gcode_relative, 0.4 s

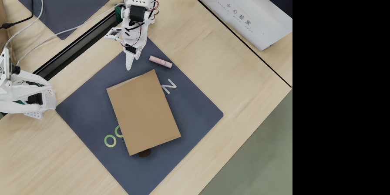R 103 -137 84, 21 -23 -95, -29 92 -28, 41. Camera 269 -275 616, -10 16 -98, 68 73 5

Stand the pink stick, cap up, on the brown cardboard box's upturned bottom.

G91 G1 X-0.2 Y11.2 Z-2.7 A10.1 B5.4 C-11.5 S40.3
